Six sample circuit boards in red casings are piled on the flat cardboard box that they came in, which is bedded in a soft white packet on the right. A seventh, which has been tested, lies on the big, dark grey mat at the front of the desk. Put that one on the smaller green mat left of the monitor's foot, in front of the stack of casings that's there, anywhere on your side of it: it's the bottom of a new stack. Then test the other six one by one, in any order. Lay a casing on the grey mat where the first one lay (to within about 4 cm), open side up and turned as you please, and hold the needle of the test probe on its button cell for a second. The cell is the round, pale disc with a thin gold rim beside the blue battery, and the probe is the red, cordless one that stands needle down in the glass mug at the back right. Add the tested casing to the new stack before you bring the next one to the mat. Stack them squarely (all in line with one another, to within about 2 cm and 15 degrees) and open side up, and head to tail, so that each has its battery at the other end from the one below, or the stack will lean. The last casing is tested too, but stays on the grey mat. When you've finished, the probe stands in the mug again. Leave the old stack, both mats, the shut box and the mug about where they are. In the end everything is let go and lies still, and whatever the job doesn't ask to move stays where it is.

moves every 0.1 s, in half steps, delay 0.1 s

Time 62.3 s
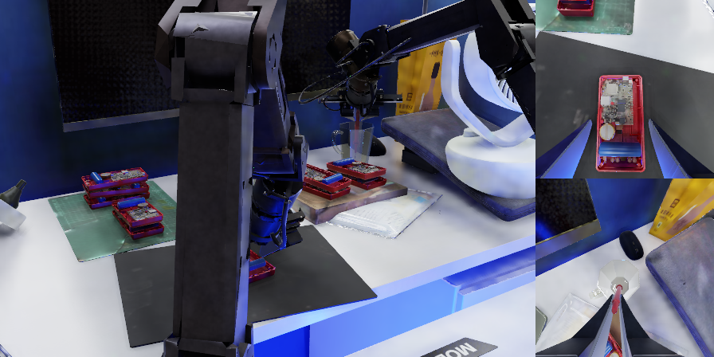C520 R549574547508568573600498491009 L489602440468584545582501557079

R500508500 L497504505
R500504500499500502523 L499502502500500500468
R500504500497500501524 L497502501500500500468
R500504500497500501518 L497502498499500502481
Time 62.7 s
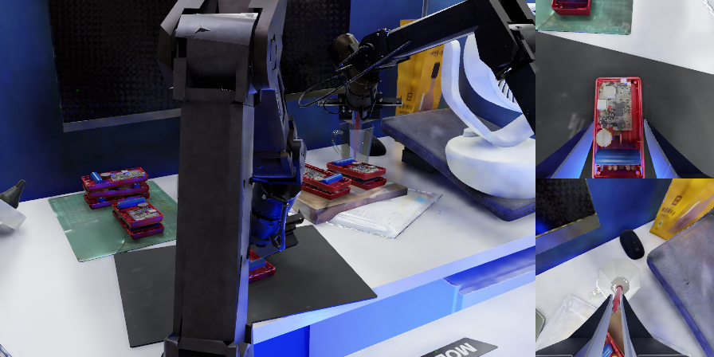C520 R549574547507568573600499491028 L489602441469583546583500556060

R501504498 L497502498499500502489
R502504497 L497502498499500502489
R504504498 L497502498499500502488
R502504497 L497502498
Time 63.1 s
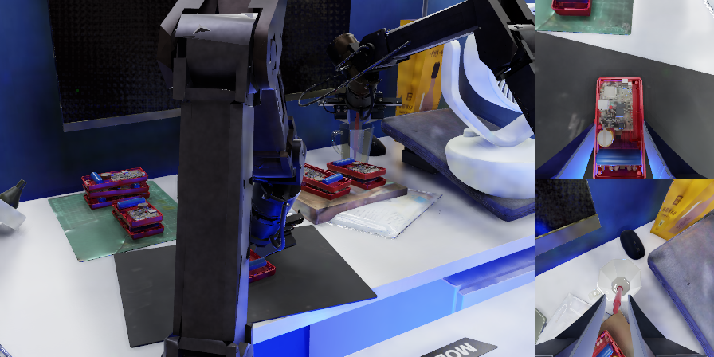C520 R549575547507568573600499491031 L489602441469583546583500556060

R501504498 L497502498
R501502498
R500486484 L496478500
R498470471 L497456501
R500454456498496499500 L485432519
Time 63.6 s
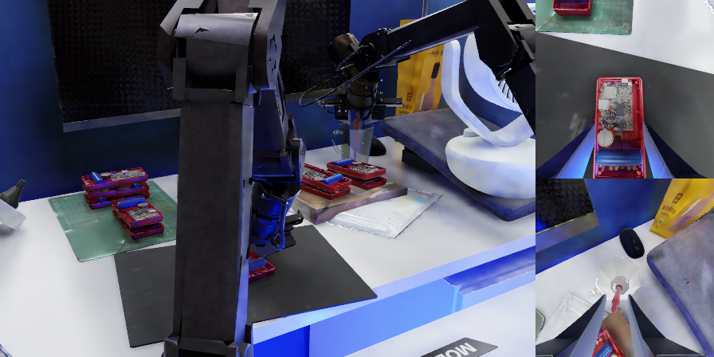C520 R550574545508569572600498491031 L488600440468584544583502556060

R497446445498492499500 L475420539503502499490
R499474437490476497500 L449432568501504498490
R498504435485462494500 L433448588498508499490
R494520434481454493500 L422466603497510498490
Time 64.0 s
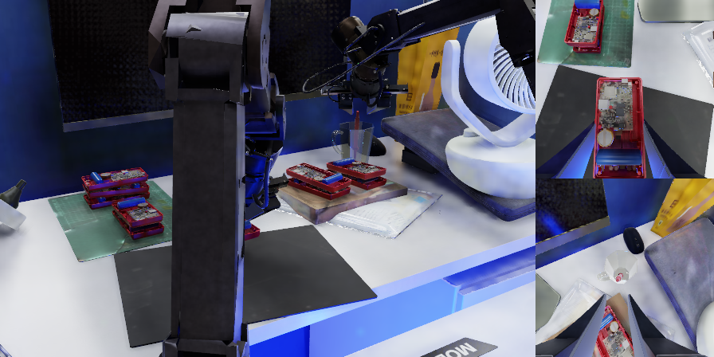C520 R549568534499573569600497504031 L479588453469583546583500555060

R491518439482452494500 L423476601496510500490
R493516440484450495515 L437482589498510499490
R494516439484450495515 L449484577498508499490
R493516440484452495524 L464488558499506497490
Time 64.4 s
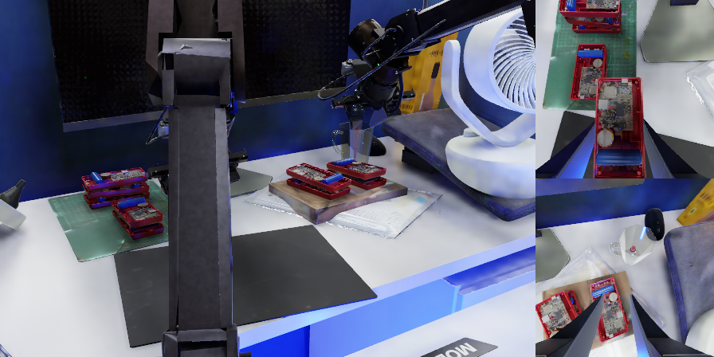C520 R548572522483581557594496534045 L464586471472585545586501552060

R492516442484454495517 L474490545499506497490
R495516449484462495520 L484490532
R498514455487468495512 L488488525
R499510465490476497512 L496488514
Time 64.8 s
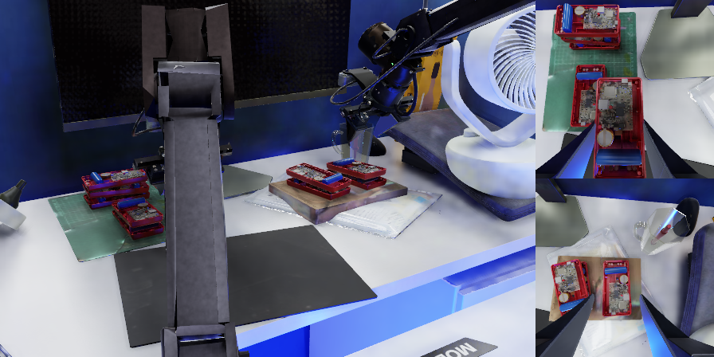C520 R547575514473586544583498555071 L459586478473585545587501550060

R500508472492480498507 L502490508
R500506479494486499507 L504490505
R501504482496488500500 L504488505
R501502487496492500500 L504488505
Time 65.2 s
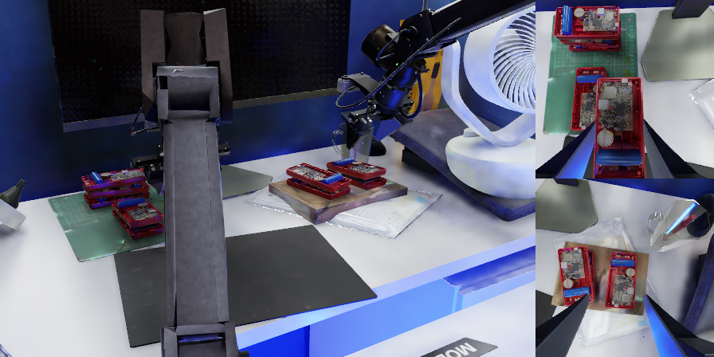C520 R547576510470587538578499563081 L459586478473586544587501549060

R501500491 L504488505
R501498494 L506488506
R500498496 L506488506
R500498496 L504488505
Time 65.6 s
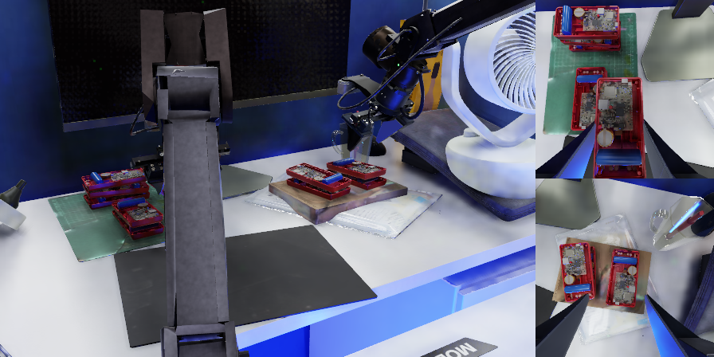C520 R547576510470588537577500564081 L459586478473586544587501549060

R499498495 L506488506
R499498495 L504488505
R500498496 L504488505
R500496496 L506488506
R500496496 L506488506
R500498496 L504488505
R499498495 L504488505
R499498495 L504488505
R500496496 L485492505
R499496497 L469496505
R496516507497504498500 L442502504
R493534517493508496500 L433508505
R492554526490514494500 L436508507
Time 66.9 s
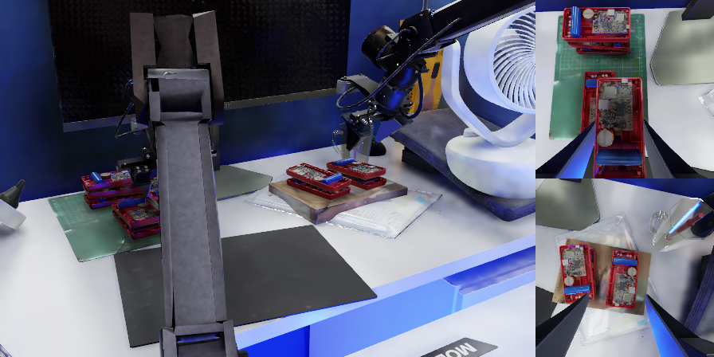C520 R547579511471589536578500563081 L450588477474586544587501550060

R490560529489516496500 L445506508
R490552525492512498500 L467508509
R492542518497508498500 L482510511
R494528515 L494512510
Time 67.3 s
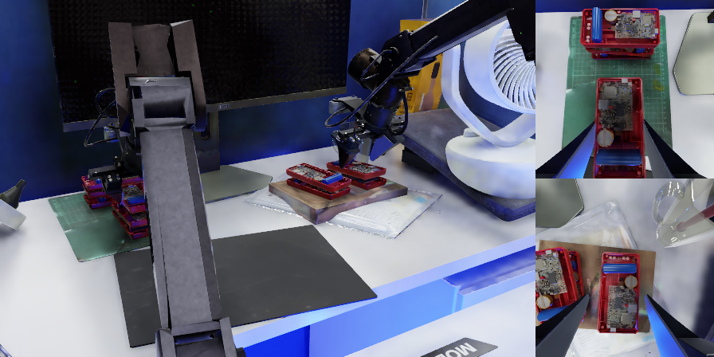C520 R545589515476591533582501557081 L441591477473586544586501550060

R493522512 L502514508
R496512507 L505508507
R498504503 L505500507
R499500502499500502465 L504500505503500499521
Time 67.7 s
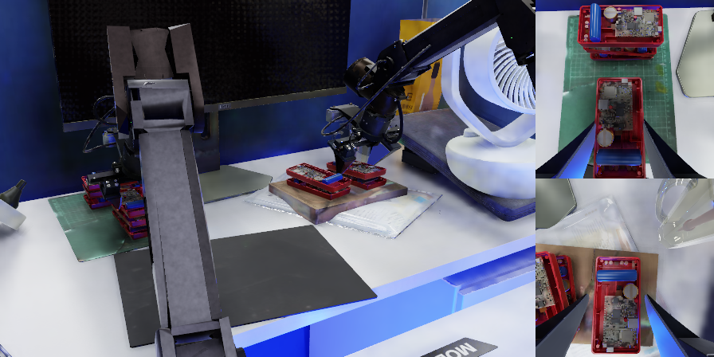C520 R544592517476591534582500557081 L441593478474585545587501550060

R500500500499500502465 L504500505501500498521
R500502500498500499478 L505498503501500498515
R499502497498500499488 L505498503
R499502497498500499488 L505498503
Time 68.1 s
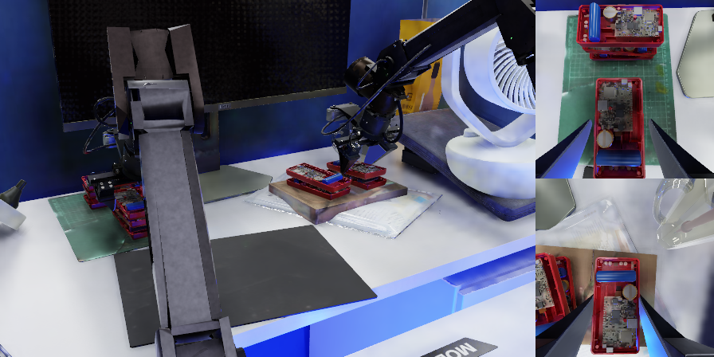C520 R544592517477591534583500556060 L441593478474585545587501550079

R501502498500500500488 L505498503
L505496503
L506496501
L505498503
R499480497 L511480493
R501458498 L517460482
R491438483 L523440472
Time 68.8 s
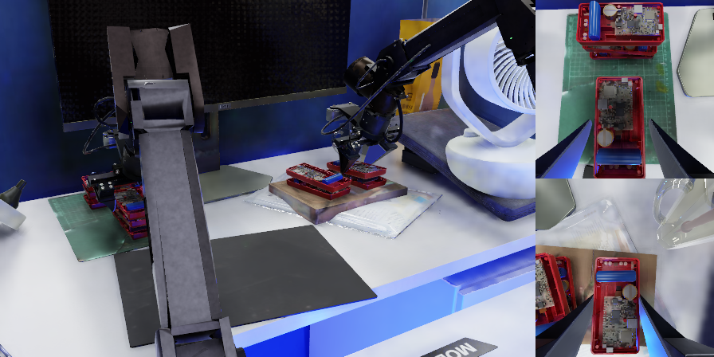C520 R544590517477592533583500556060 L441592476474586544587501550079

R479426469 L522426469
R453452434 L521438471
R432478406501500503490 L518452473
R423496389 L514466480
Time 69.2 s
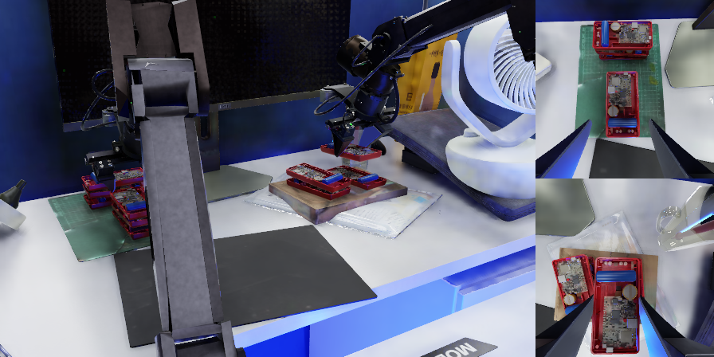C520 R537581507477591534582500557060 L444580472474585546587500549079

R423494393503504502490 L512472484
R427490403505506503490 L508480491
R427492403507506504490 L503488495
R427502403505506503490 L502492497
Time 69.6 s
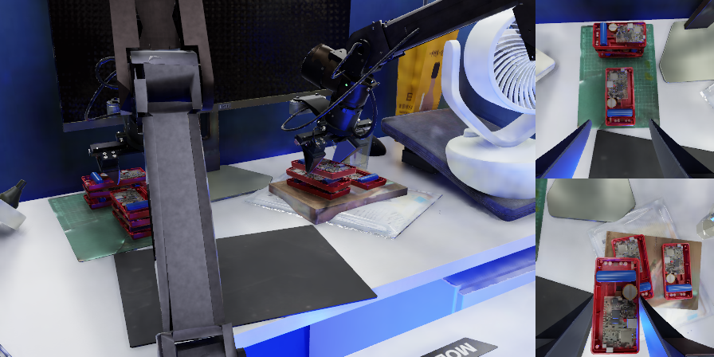C520 R521582486476590535582499558060 L446578470475585545588501548079

R427510403505504503490 L501490498
R429526404503504502490 L501492498
R428532405503506502490 L501490498
R427534407505506503490 L501490498
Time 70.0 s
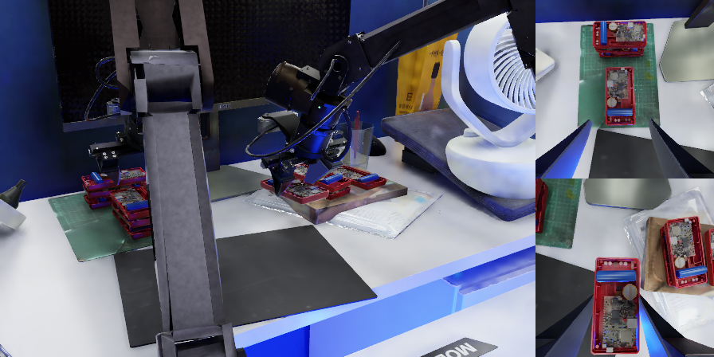C520 R507586465475590537581499558060 L446578470475586545588501548079

R428534408505506503490 L501490498
R433532413505506503490 L501490498
R438532416506504501490 L501490498
R456530440504504500490 L501490498
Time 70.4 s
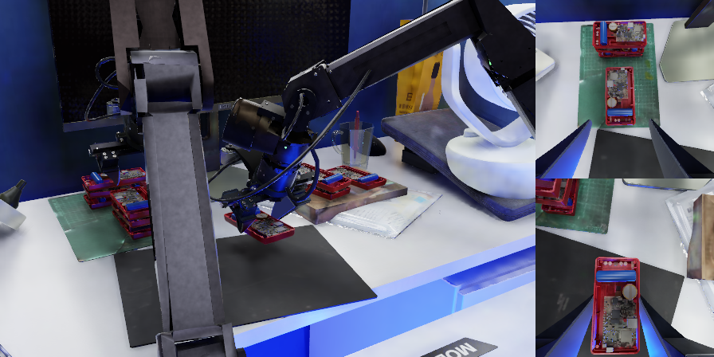C520 R493593447473588539581499558060 L446578470474586545587500548079

R472530461505504499490 L503492499
R487528483505504499490 L502496501
R495528497504506500490
R496524502
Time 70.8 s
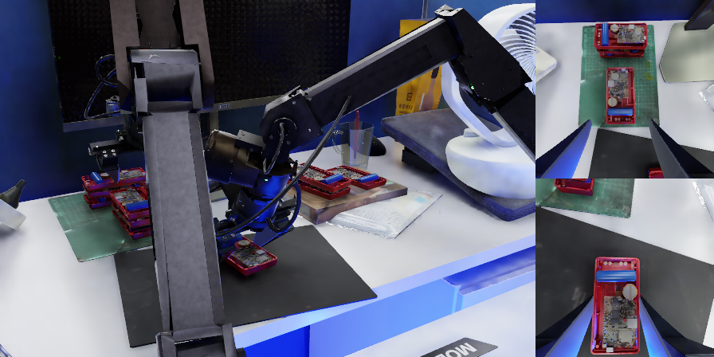C520 R489600441474588540582498557060 L446577470474585545587500549079

R499524502
R501514503
R501504503
R501504503
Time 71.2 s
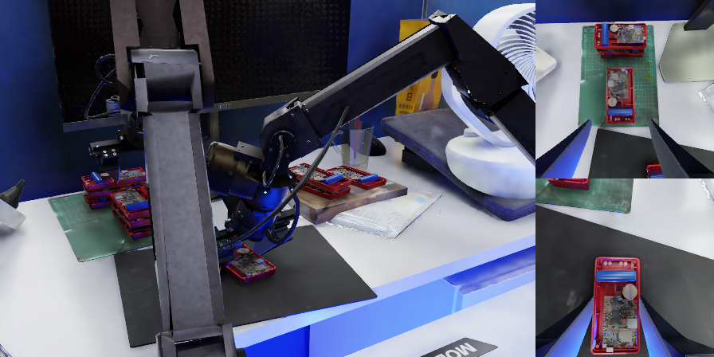C520 R489602441474587541583499556060 L446577470474585545587500549079

R501504503
R501504503
R501504503
R501504503
R501504503
R502504501
R502504501
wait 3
R503502499501500498521
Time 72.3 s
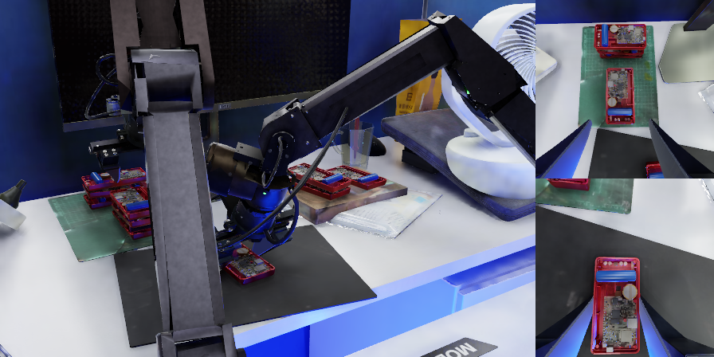C520 R488602441474587541583498556060 L446577470474585546587500549079

R503502499501500498521
R500502500498500499514
R498502496
R499504495
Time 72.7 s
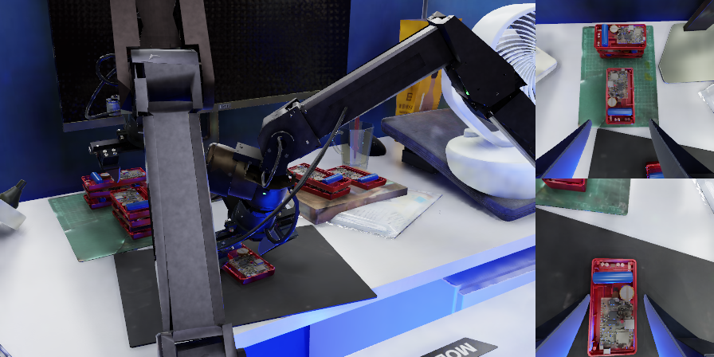C520 R489602442475587542583497556078 L446577470474585546587500549079

R499502495
R499502495
R503482490
R505458487
R520436502500502500500
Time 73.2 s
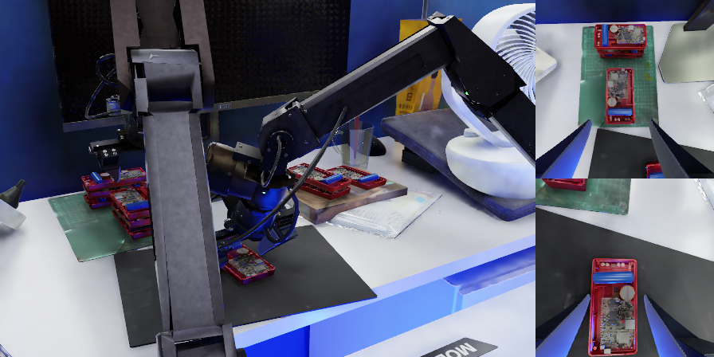C520 R489602441476588541583496556079 L446577470474585546587500549079

R528418519503506502500
R549426563509514505494
R569446597512522503494
R576452617514526504492
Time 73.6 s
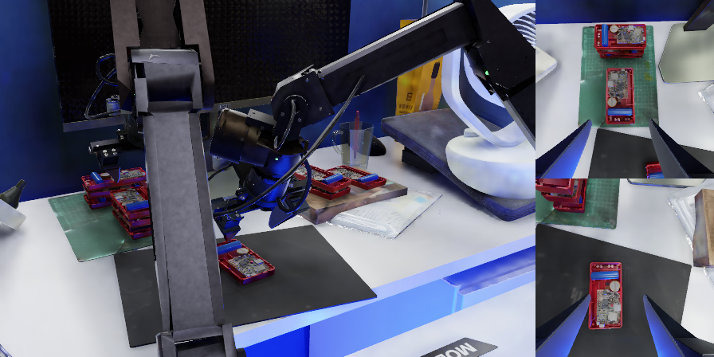C520 R497590450478586545587496549074 L446577470474585546587500549079

R570450614513524505495
R568448611515522506493
R566450610516522505495
R570450612514522504491
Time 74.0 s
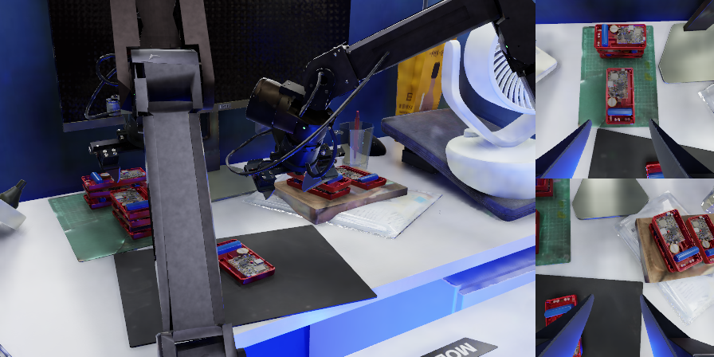C520 R511583472484582555594496533065 L446577470474585546587500549079

R570450612514522504494
R571450610514522504491
R569450609514522504493
R569452609514522504490
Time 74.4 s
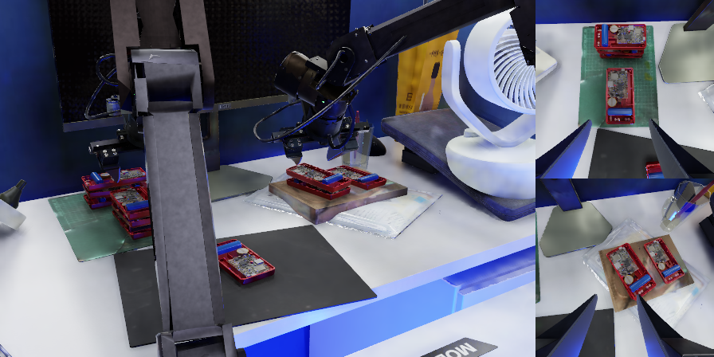C520 R524576494492578562598496518054 L446577470474585546587500549079

R569450609516522505493
R568446611516522505490
R568444611517522503492
R567448608515522502490
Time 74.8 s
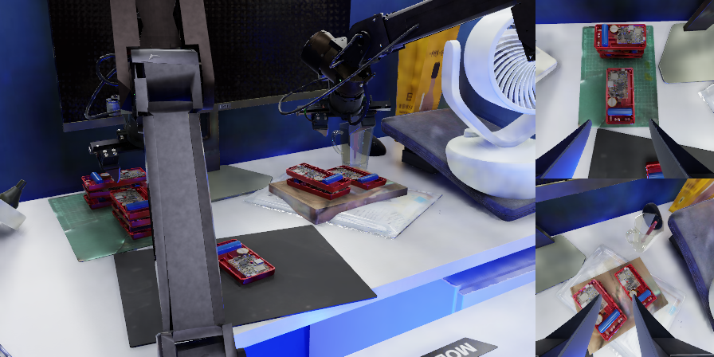C520 R537567515500572569600498503041 L446577470474585546587500549079

R566460605513520501493
R551480587509514501494
R536496569507510500500
R516512548504504500500
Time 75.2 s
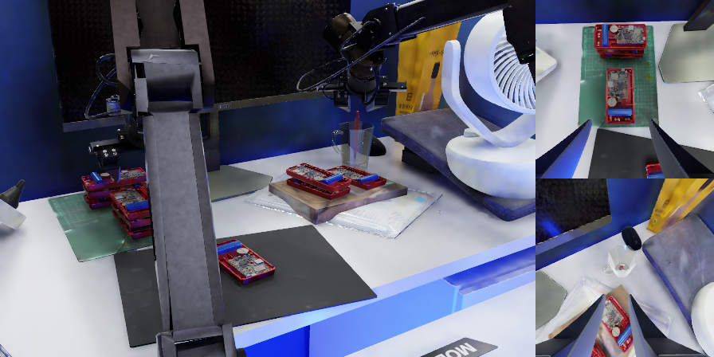C520 R549565533508568573600498490033 L446577470474585546587500549079

R503516534
R499514525
R498510520
R496500511
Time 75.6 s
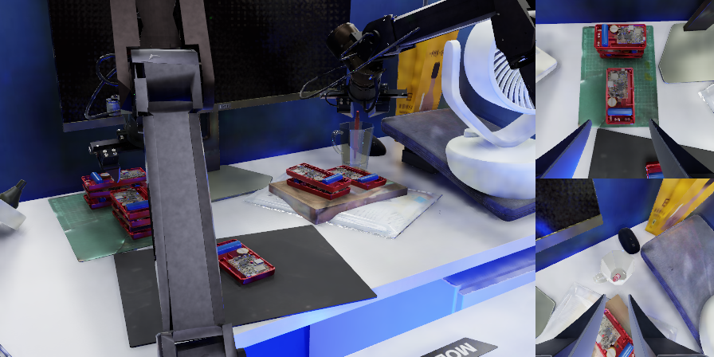C520 R549569538509568573599498490032 L446577470474585546587500549079

R495496504
R496490502
R496490502
R497490501
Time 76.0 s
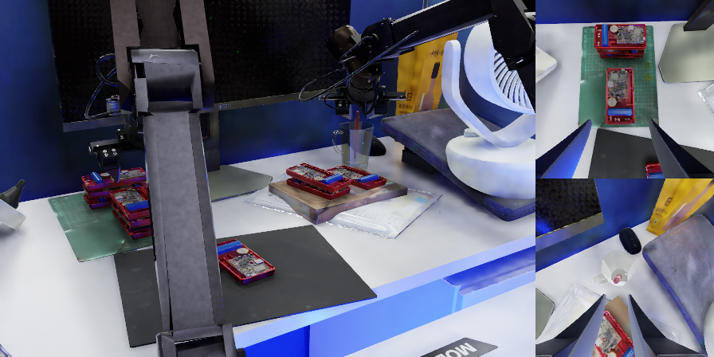C520 R549570539508568573600498490032 L446577470474585546587500549079

R497492501
R497492501
R497492501
R497492501
R497492501
R497492501
R498494499
R498494499
R498496499
R500496500
R500496500
R500496500
R500496500
R500496500
R500496500
R498496499
R498496499
R501508514
R502518529499502502500
R504528537
R504534533
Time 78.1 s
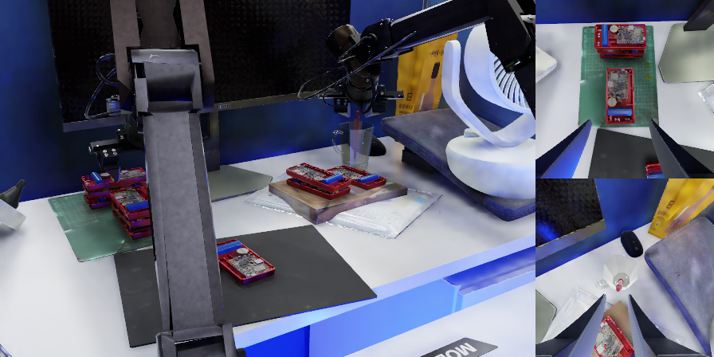C520 R549571543508567573599500490032 L446577470474585546587500549079

R500526523
R501520519
R500512512
R498508503
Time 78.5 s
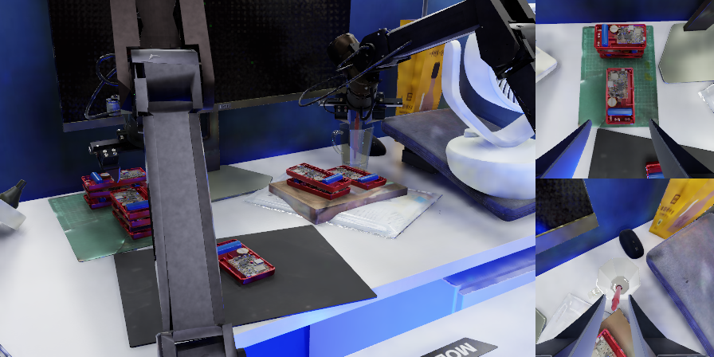C520 R549575547508568573600499490032 L446577470474585546587500549080

R499504502498500499467
R500504500498500499467
R501506498497500498481
R500510496497500498491
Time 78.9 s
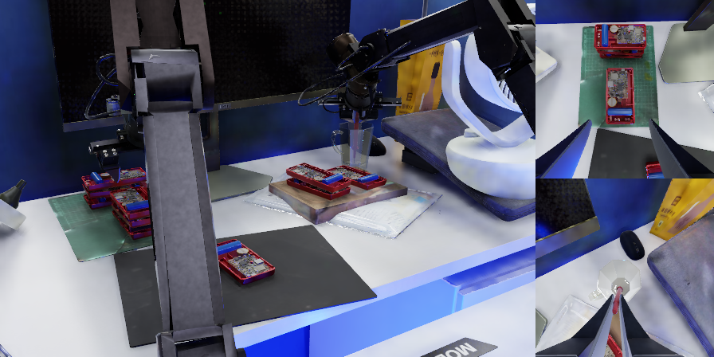C520 R549574547507568573600500490009 L446577470474585546587500549080

R502508497498500499491
R502508497498500499492
R501508498
R502508497
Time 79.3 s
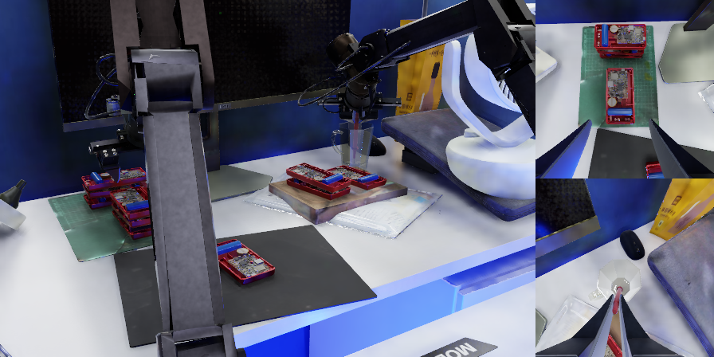C520 R549574547508567573600500490009 L446577470474585546587500549080

R500486496
R501464494
R502432492
R503410490
R504394489
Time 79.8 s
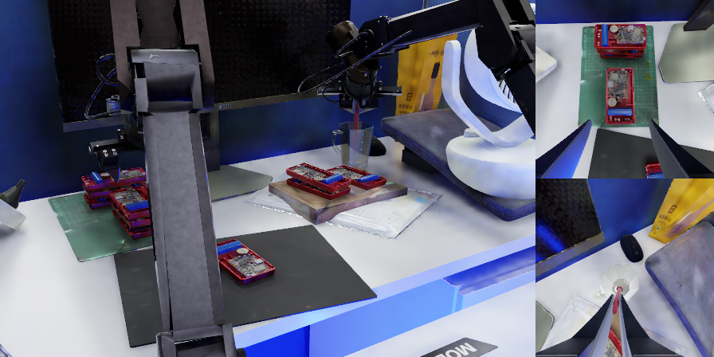C520 R549563547507568573600500490009 L446577470474585546587500549080

R505394487
R492424458493494496492
R477458431488488493492
R454490400488480493492
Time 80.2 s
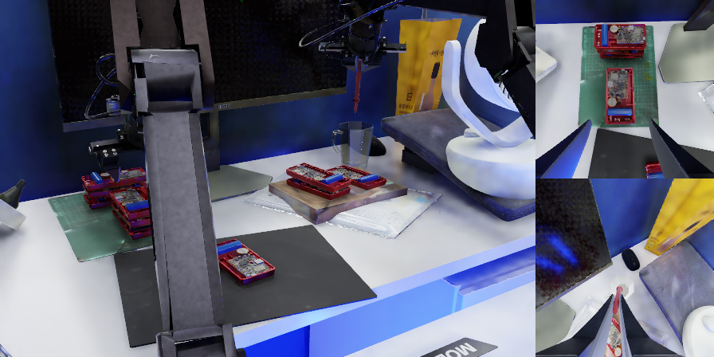C520 R547547542506569572600499493009 L446577470474585546587500549080

R441496383493476496492
R436506382494474499492
R436514387496474500492
R438518388494474499492
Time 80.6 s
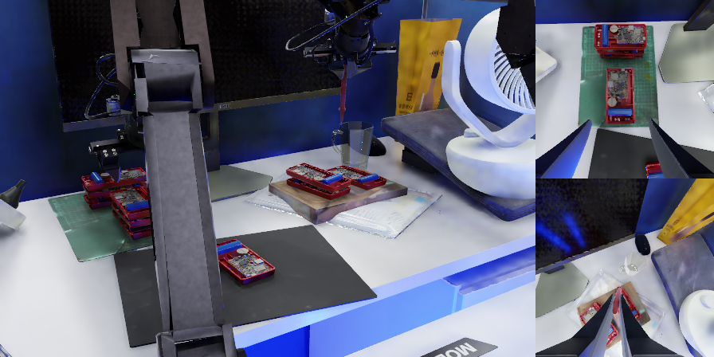C520 R535547519495572569599496512009 L446577470474585546587500549080

R438516388495476501492
R437516385495476501492
R439518386493476500492
R438520388494476499492
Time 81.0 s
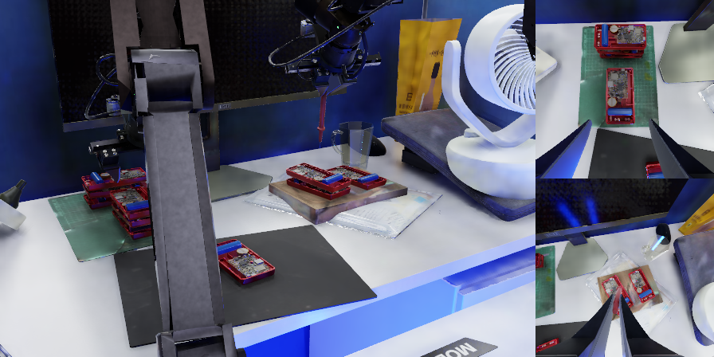C520 R523550497483575564596496529009 L446577470474585546587500549080

R439524386494476499492
R441526385492476498492
R440524387492476498492
R439526389492476498492
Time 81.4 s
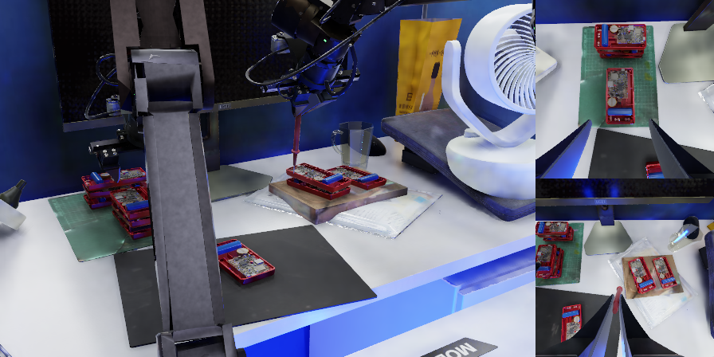C520 R510554475473577557589498545009 L446577470474585546587500549080

R440534387493476496492
R441534390493478496492
R442532393493478496492
R452528410493482496492
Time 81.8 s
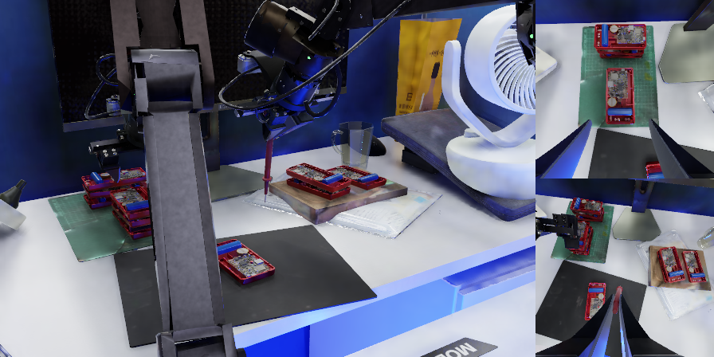C520 R498559454465580549580499560009 L446577470474585546587500549080

R463528428494484494492
R479530456498492496492
R490534473498496496492
R497532489
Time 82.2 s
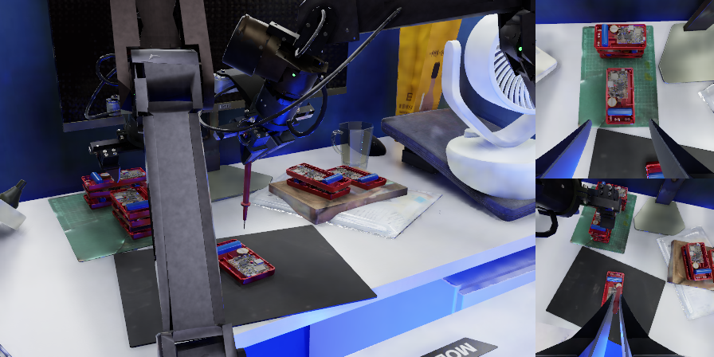C520 R492564444462582544575499566009 L446577470474585546587500549080

R498530496
R501522498
R501512498
R501508498
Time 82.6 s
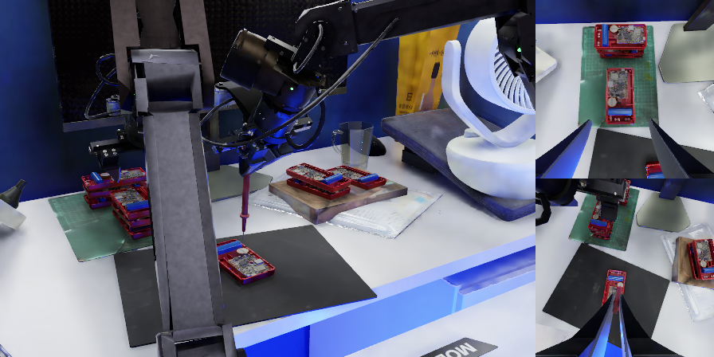C520 R492567443463582544575499566009 L446577470474585546587500549080

R501506498
R501506498
R501506498
R501506498
R501506498
R501504498
